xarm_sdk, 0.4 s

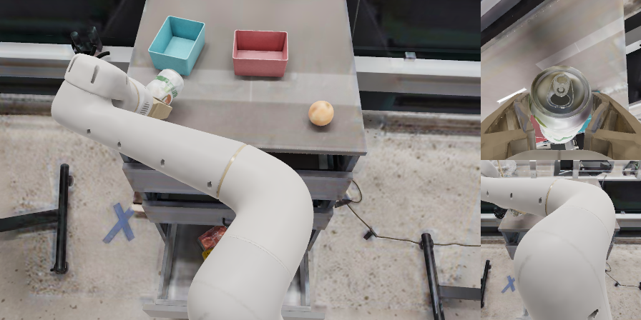R 702 188 934, 58 -17 -80, 49 86 17, 68. Camera 144 -20 1627, 51 1 -86, 2 -100 0
arm.set_servo_cartesian([702.3, 188.4, 934.5, 167.8, 35.1, 143.2])
arm.set_gripper_position(334)

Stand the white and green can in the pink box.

arm.set_servo_cartesian([701.2, 190.6, 937.4, 167.4, 35.3, 143.2])
arm.set_gripper_position(286)
